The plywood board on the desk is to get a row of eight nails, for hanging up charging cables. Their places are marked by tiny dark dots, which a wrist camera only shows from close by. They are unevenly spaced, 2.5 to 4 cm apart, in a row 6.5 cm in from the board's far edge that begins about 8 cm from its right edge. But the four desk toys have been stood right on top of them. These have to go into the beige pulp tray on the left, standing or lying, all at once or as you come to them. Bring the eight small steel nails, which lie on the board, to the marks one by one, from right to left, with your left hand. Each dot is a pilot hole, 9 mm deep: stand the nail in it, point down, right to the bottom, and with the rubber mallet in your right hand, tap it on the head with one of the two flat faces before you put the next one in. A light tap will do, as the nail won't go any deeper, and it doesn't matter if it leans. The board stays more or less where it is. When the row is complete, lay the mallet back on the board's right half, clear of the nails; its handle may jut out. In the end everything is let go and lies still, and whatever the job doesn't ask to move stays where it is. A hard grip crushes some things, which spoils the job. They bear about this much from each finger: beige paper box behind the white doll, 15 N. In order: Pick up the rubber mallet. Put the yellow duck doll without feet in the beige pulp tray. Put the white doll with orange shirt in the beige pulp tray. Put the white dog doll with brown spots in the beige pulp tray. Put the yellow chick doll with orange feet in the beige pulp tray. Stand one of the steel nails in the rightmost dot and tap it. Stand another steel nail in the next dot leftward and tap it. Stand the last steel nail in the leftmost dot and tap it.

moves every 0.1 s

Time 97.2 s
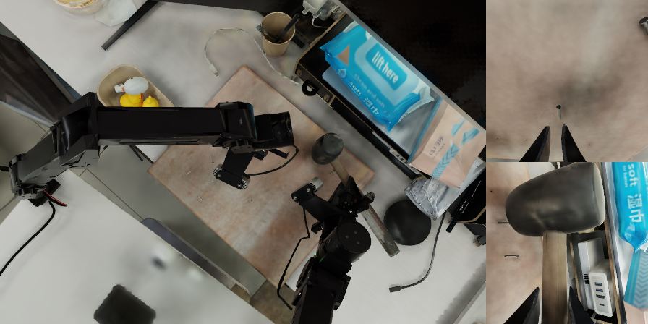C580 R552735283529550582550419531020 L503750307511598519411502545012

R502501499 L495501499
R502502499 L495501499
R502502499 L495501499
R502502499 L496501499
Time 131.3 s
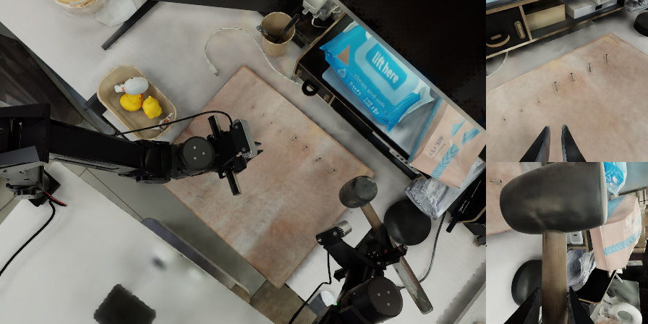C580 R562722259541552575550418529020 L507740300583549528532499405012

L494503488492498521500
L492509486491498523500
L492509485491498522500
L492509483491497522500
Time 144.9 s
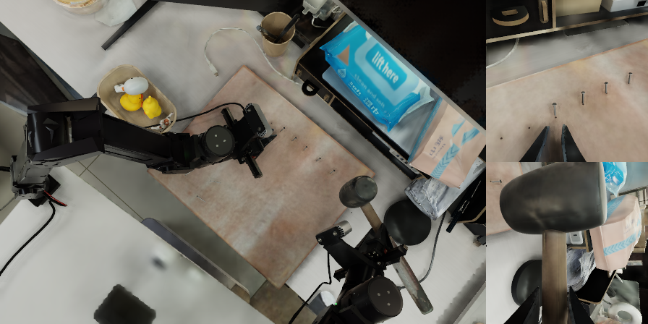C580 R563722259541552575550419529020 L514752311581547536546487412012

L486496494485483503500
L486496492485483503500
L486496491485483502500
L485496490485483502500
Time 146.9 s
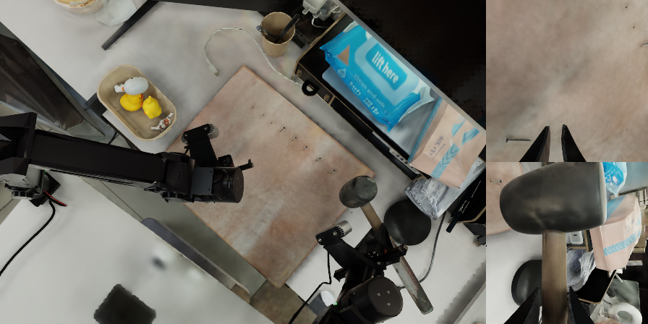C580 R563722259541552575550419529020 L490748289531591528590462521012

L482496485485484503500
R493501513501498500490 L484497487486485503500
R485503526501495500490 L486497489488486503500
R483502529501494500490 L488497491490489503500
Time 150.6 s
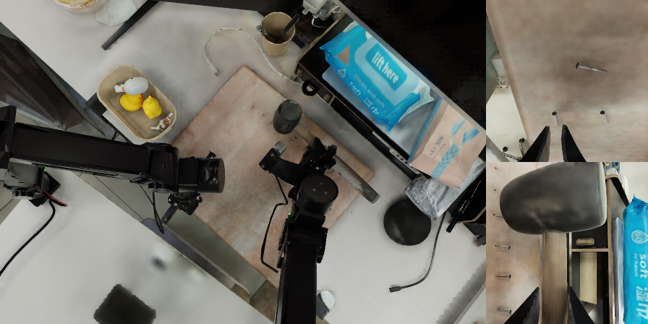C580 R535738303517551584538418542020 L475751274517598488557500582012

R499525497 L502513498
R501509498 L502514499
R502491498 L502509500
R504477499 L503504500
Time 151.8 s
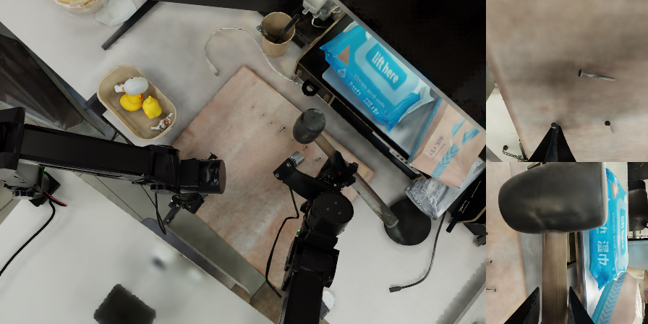C580 R543723293529550582542417536020 L476754274518598487557500582001

R503501497 L500503500
R502500498 L500498500
R502500498 L500493500
R502500498 L499489500500503499499
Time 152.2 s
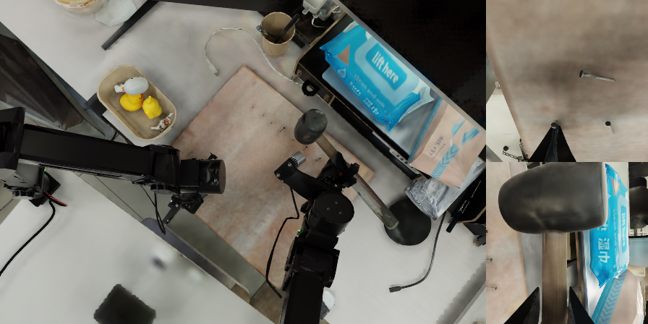C580 R543723293530550581543417536020 L475754274517598487558501582001

R502500498 L500486500501505497499
R502499499 L502485500501506496499
L502488500501505496499
L501488500501505497499
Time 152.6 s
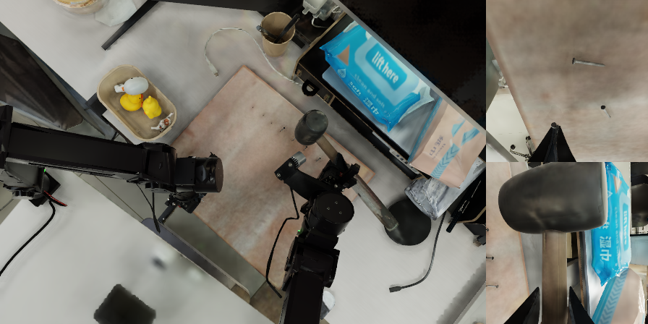C580 R544724293530551580544418536020 L475750274519597487562498578001

L501488500500505497499
L501489500500505497499
L502491500500503497499
L502493501
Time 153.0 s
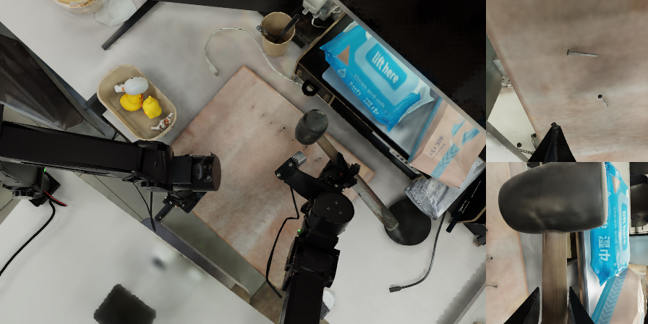C580 R544723293530551581544417536020 L475748274521597486566497575001

L502495501
L502496501
L502496501
L502496501
L501496500
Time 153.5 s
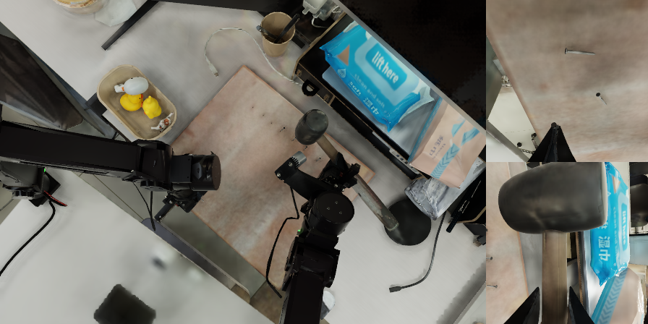C580 R544723293530551581544417536020 L475747274521597486566496575001

L501498500
hold
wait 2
L503496505505505499499
L506492510510509498499
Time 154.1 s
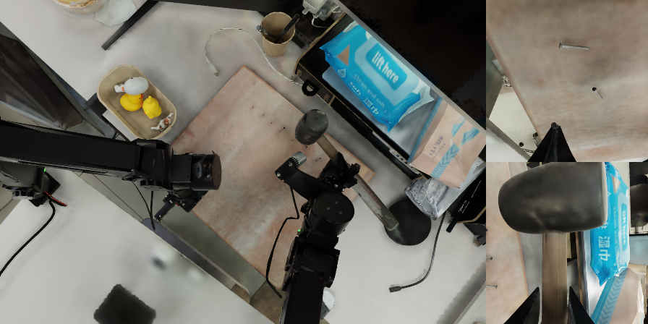C580 R544723293530551581544417536020 L476745274523597487569493572001

L508495515514513498499
L507499516516515498499
L507502517516515498499
L508502516516515497499
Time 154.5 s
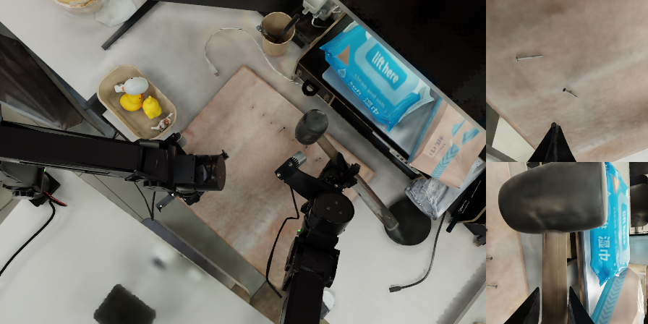C580 R544723293530551581544417536020 L479744280524597500580480556001

L510502517517516497499
L511501517517516497499
L510502518517515497499
L511501518517515496499
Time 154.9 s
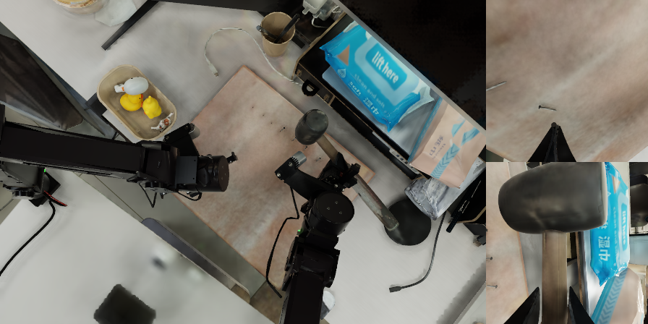C580 R544723293530551581544417536020 L482744285529595511587469537001

L510502518518515497499
L511502518518515497499
L511501518518515497499
L511501518518516497499
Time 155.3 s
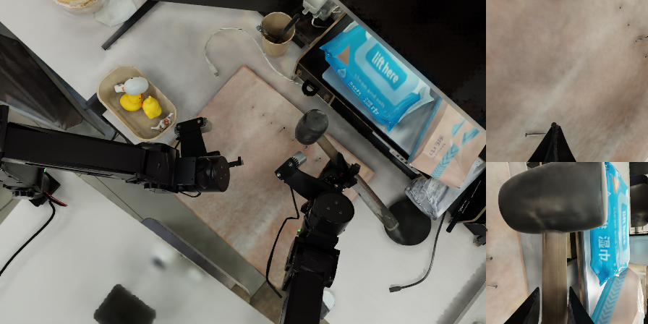C580 R544723293530551581544417536020 L486745291536590525591460509001

L511501519518515496499
L511500519517515496499
L512498519517515496500
L513496519518515495499
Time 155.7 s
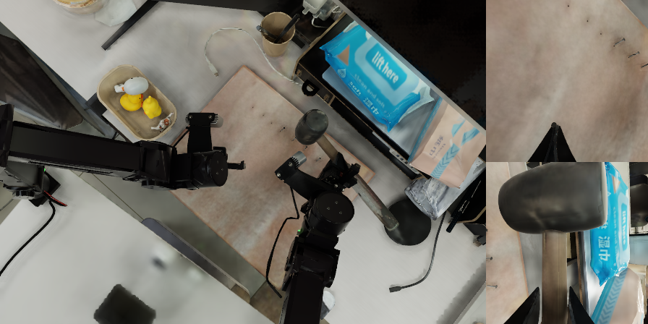C580 R544723293530551581544417536020 L489746296544584532590458486001

L513496518518515495499
L513495518518515495500
L513495518518515495500
L512495518518515495499
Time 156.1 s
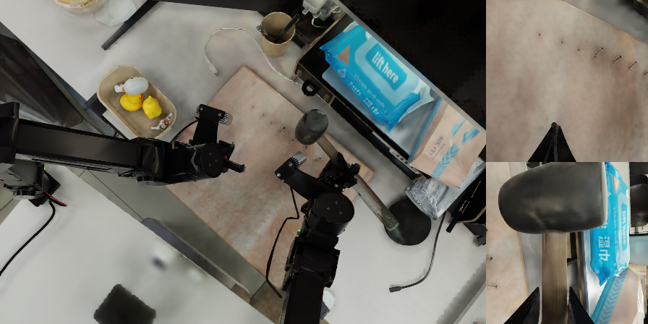C580 R544723293530551581544417536020 L492747302556574538581461457001

L513495518518514495499
L513495517518514495500
L513496516517515495499
L513497515517516495500
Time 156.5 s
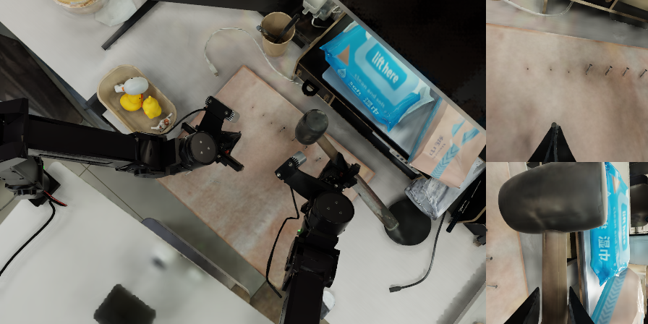C580 R544723293530551581544417536020 L496746309566564540570468436001

L513497514517516495500
L513496513517516495500
L513496514517516495499
L513496513517516495499
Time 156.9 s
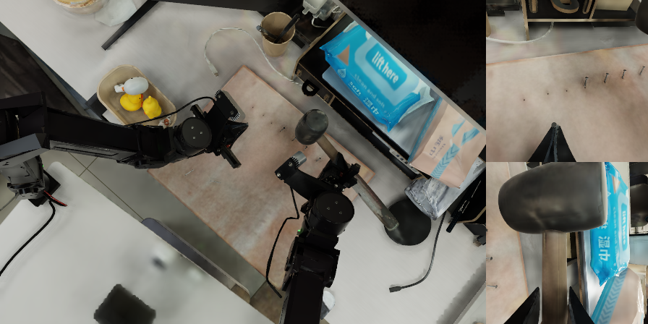C580 R544723293530551581544417536020 L500747314576554537554480418001

L512497511517516495500
L512497510517516495499
L511500508515514495500
L510501506512511495499
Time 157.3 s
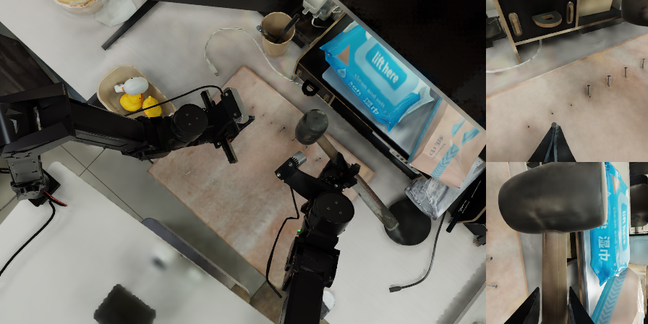C580 R544723293530551581544417536020 L503748318584545531538495408001

L509501504509508496499
L506498502506505497499
L506497499503502497499
L507498497502501497499
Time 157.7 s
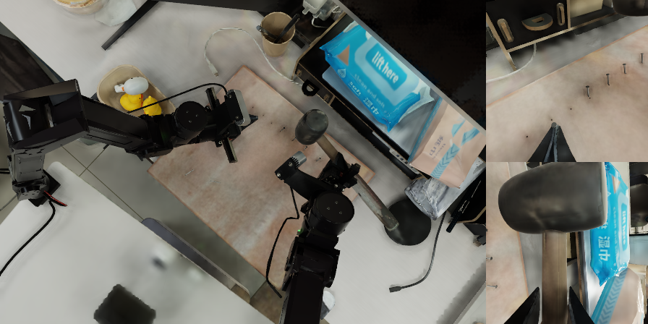C580 R544723293530551581544417536020 L505749319586542529532499405001

L507500496
L507500496
L505498498
L503497501
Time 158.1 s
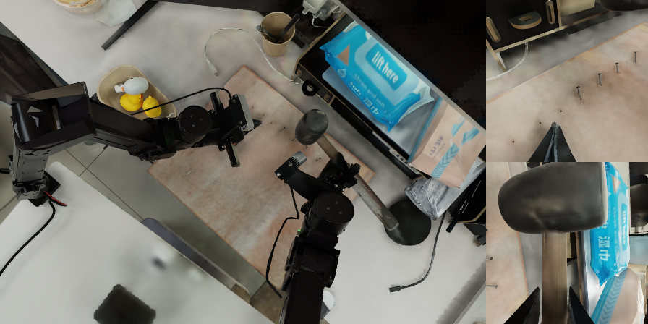C580 R544723293530551581544417536020 L507751316587542527530500405001

L502496502
L502496502
L502496502
L501497502
L501498501
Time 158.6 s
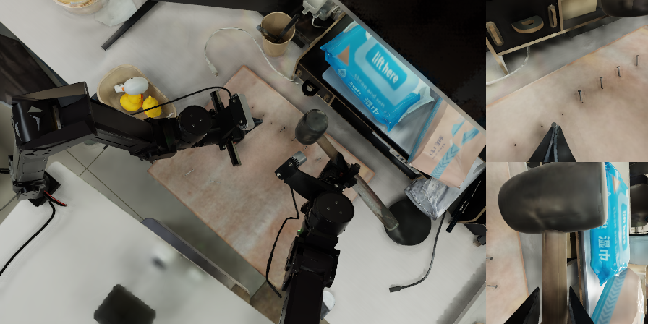C580 R544723293530551581544417536020 L507750317587540528531500405001

hold
hold
hold
L506500500
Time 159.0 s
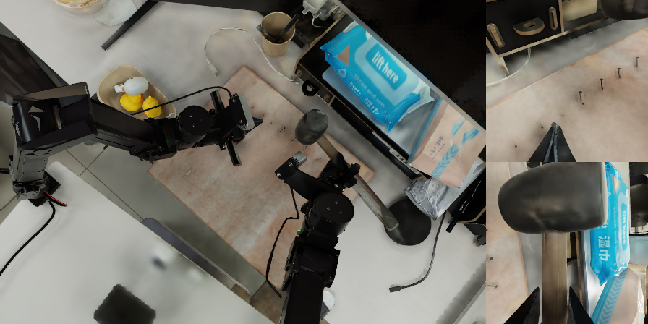C580 R544723293530551581544417536020 L507750317587540529531500405001

L510500501
L511500501
L508502501
L507502500
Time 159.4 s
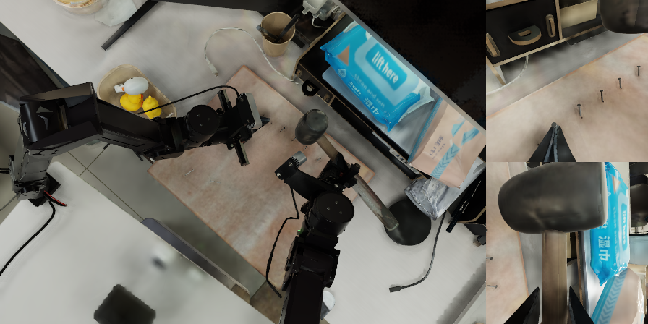C580 R544723293530551581544417536020 L512749318587539529531500405001

L504502500
L504502500
L505502500
L503503500
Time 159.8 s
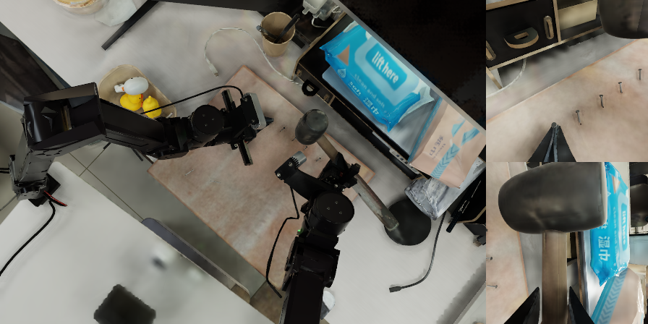C580 R544723293530551581544417536020 L513750318587539529531500405001

L500505500
L499504500
hold
hold
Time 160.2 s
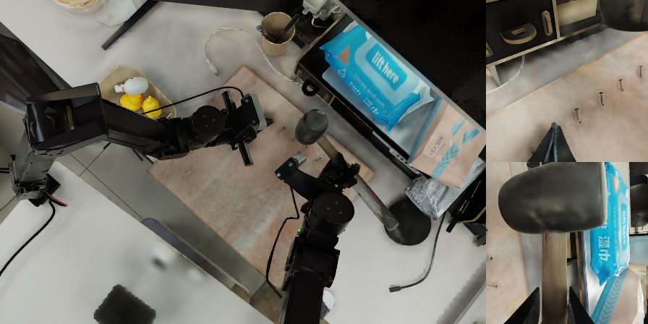C580 R544723293530551581544417536020 L513751317587540529531500405001

hold
L500503501
L500506500
L499508500
L499505501
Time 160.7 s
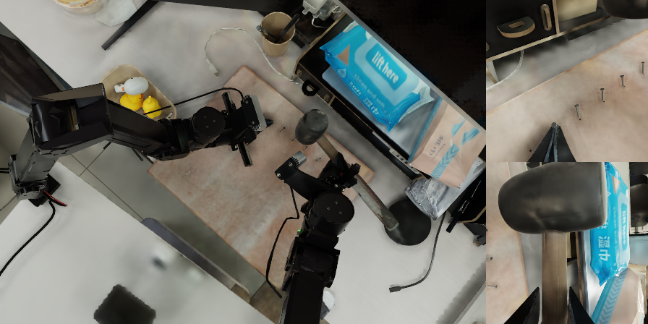C580 R544723293530551581544417536020 L513753317587540529531500405001

L500502500
hold
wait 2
L500501501
L500502500
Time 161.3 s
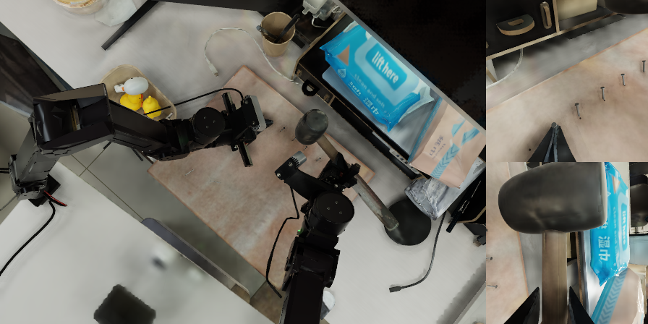C580 R544723293530551581544417536020 L513753317587540529531500405001

L500502500500500500514
L500501500500500500512
L500500501500500500508
hold
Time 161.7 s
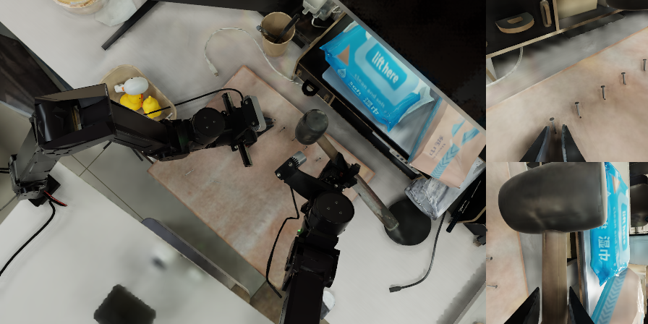C580 R544723293530551581544417536020 L513754317587540529531500405011

L495497498504505502500
L491494496508511504500
L490493495511516505500
L492494494513517506500
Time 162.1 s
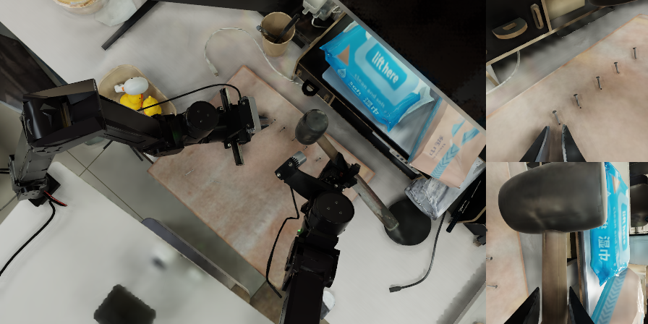C580 R544723293530551581544417536020 L510752317588542522520510403012

L491496492513518507500
L490497491513519507500
L489497491514519507500
L488498490514518507500
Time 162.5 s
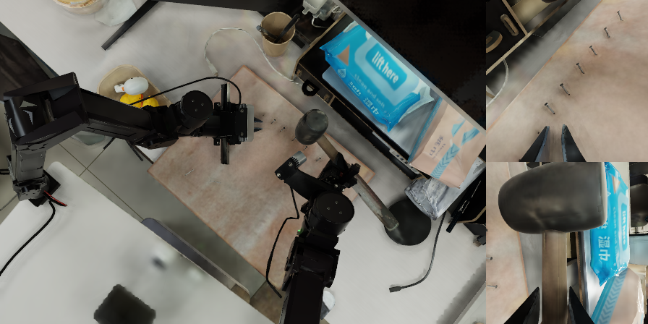C580 R544723293530551581544417536020 L507750315588546510497527404012

L488498489513519507500
L487498489513519507500
L486499489513519507500
L487499488513519506500
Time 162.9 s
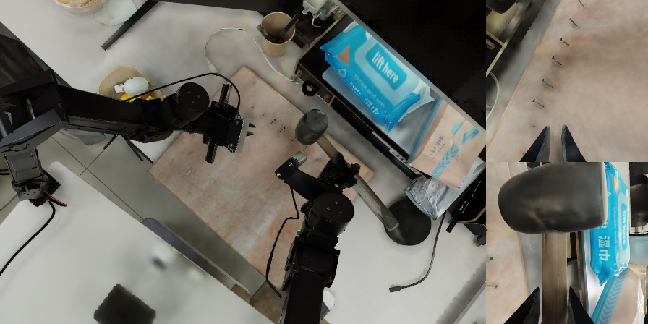C580 R544723293530551581544417536020 L503749312585553500474541413012

L487500488512519507500
L487499488512519507500
L486498488513519506500
L486499488513519506500
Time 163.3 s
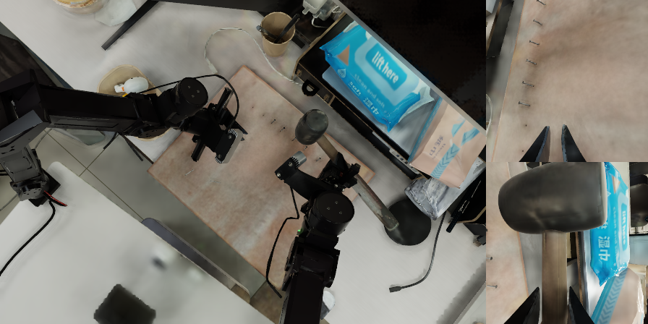C580 R544723293530551581544417536020 L498749309579561491452551428012

L486499488512519506500
L486499488512518507500
L486499488512519507500
L486499487512519507500
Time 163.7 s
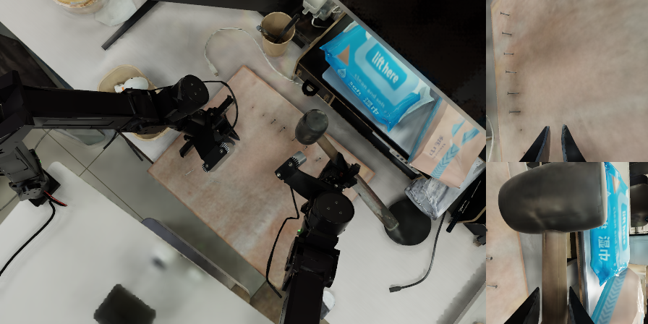C580 R544723293530551581544417536020 L494748306571569485435556449012

L485499487512519507500
L485499488512519506500
L485499489512518507500
L485499490512518507500
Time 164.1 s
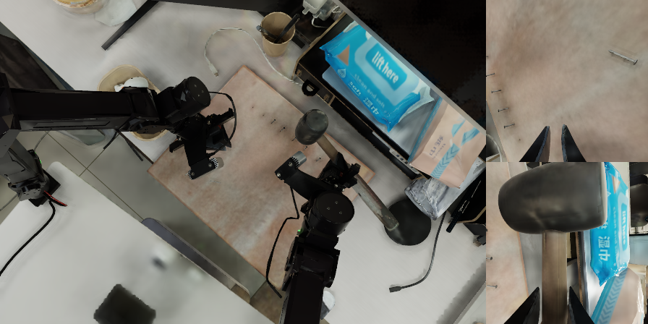C580 R544723293530551581544417536020 L489748302561577482422557474012

L485499489512518507500
L484499490512518507500
L484499489512518507500
L484499490512518507500
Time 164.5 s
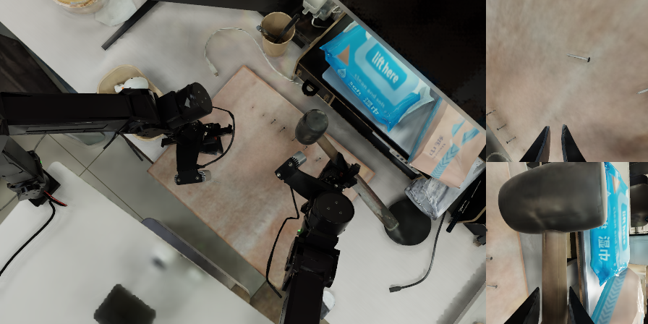C580 R544723293530551581544417536020 L485747299551584482415552501012

L484499490512518507500
L483499490513518507500
L483498490513518508500
L483498491512518508500
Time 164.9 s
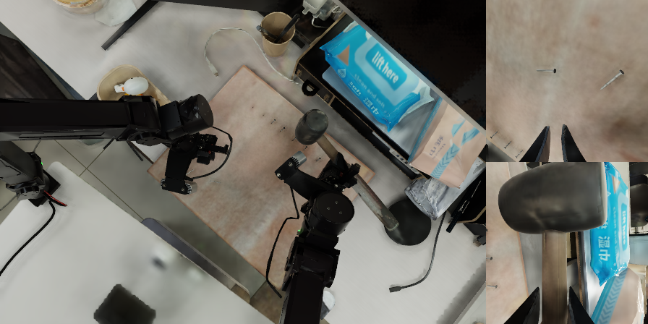C580 R544723293530551581544417536020 L480747296540591487414542528012

L483499491512517508500
L483499491512517508500
L483499491512518507500
L483499492512518507500
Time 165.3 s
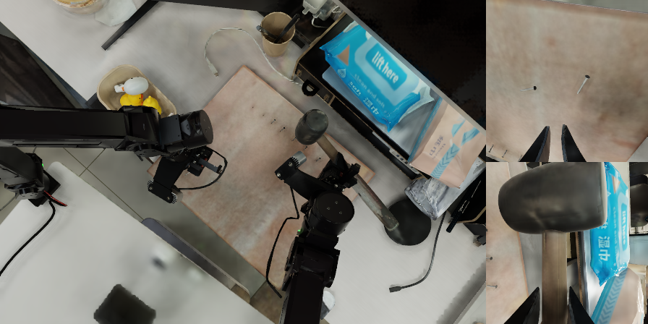C580 R544723293530551581544417536020 L476746293531595494420530552012

R491505511500496500490 L483500492512517508500
R482509523500492500490 L483501492512516508500
R483508520500493500490 L488500495508511506500
R483509519500493500490 L490501497506510505500
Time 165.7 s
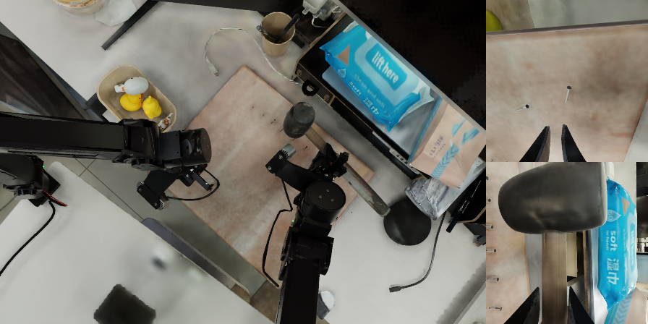C580 R538726298524552582542418540020 L472747291525597502429517568012

R485510521501493499490 L490503497506510505500
R486512521501493499490 L490503496506510505500
R487510517500493500490 L490503497505508505500
R490508513501494500490 L491505498504507505500
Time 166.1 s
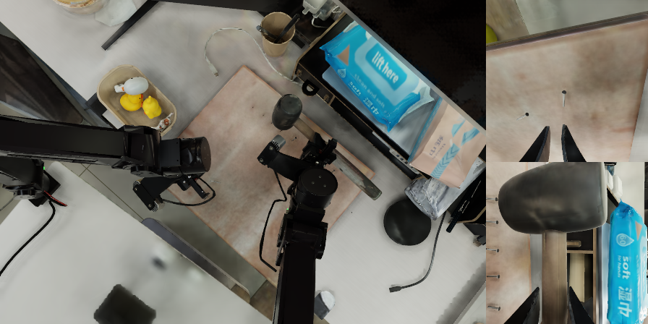C580 R534731305518552583539418543020 L471747290523597506436510576012

R493507510501495499490 L491506499504506505500
R494508508501496499490 L492507499503505505500
R494507507501496500490 L493506498503504504500
R494506507501497500490 L493505498502504504500
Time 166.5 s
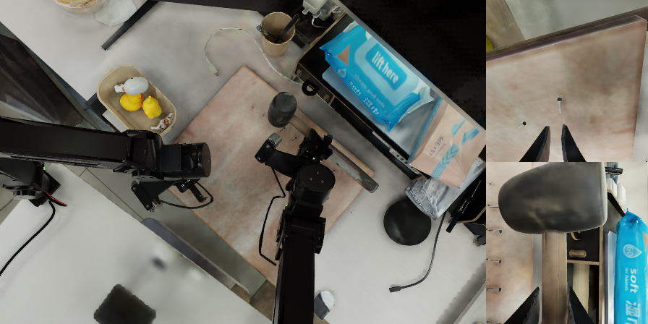C580 R532733307515552584537418544020 L470749289520597509440505580012

R494506506501497500490 L493505499502504504500
R495506506500497500490 L493505499502503504500
R495506506500497500490 L493505499502503503500
R496504504 L494503499501503503500
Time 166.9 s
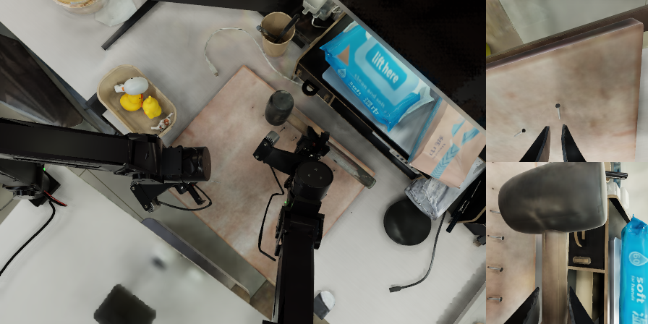C580 R531735309514552584536418545020 L470750289519598511442502582012

R496502502 L495502499501502503500
R497500501 L495501499
R498500501 L495501499
R498501501 L495501500
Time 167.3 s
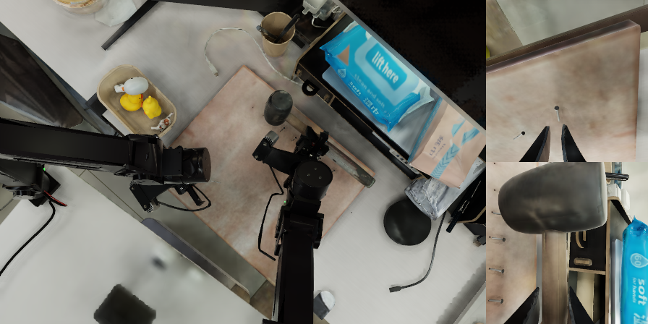C580 R531736309513552584536418545020 L469750289519598511443501582012

R498501501 L496501500
R498501501 L498500499
hold
hold
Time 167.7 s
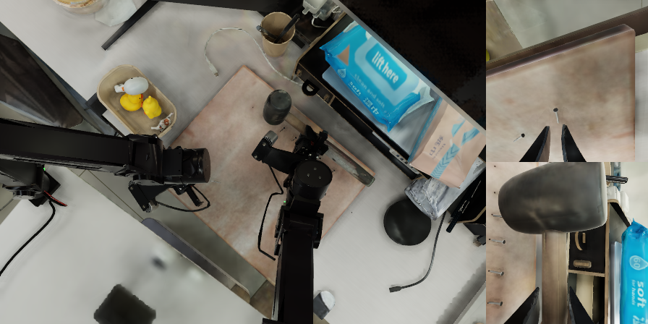C580 R531735309512551585535418545020 L469750289517598511443500582012

hold
hold
R499515499500500499490 L500505501500501500500
R498530498500501498490 L500510502499502499500
R499527497 L500508501
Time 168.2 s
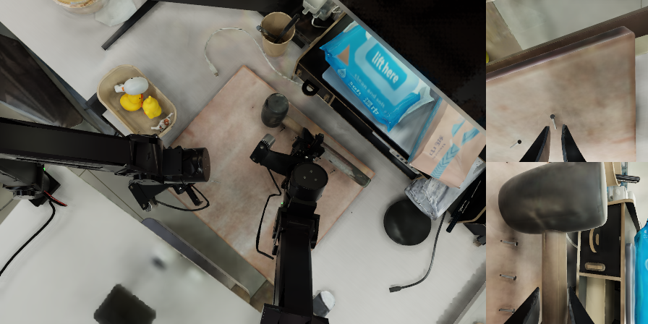C580 R530741309513550585534417544020 L468752289517598511444500583012

R501511498 L501508500
R500506497 L502511499
R502492498 L501509499
R504479499 L501504499
